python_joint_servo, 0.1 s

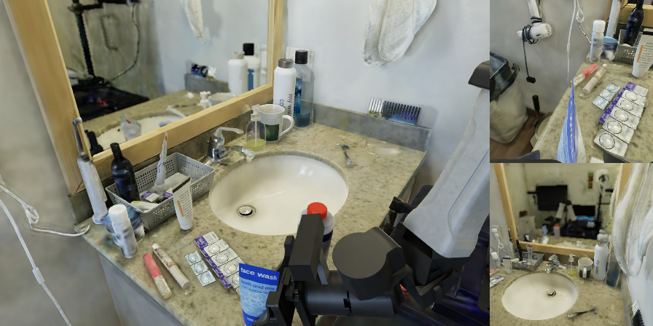R joints 59 110 39 46 37 14, 299 313 48, 89 30 -34, 33 -94 3, 74. Camera 122 578 495, 53 -68 -50, -79 -61 -1
arm.servo_j([1.028, 1.919, 0.675, 0.802, 0.650, 0.247])
arm.gripper.move(0.074)

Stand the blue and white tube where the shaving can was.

arm.servo_j([1.005, 1.933, 0.700, 0.829, 0.611, 0.235])
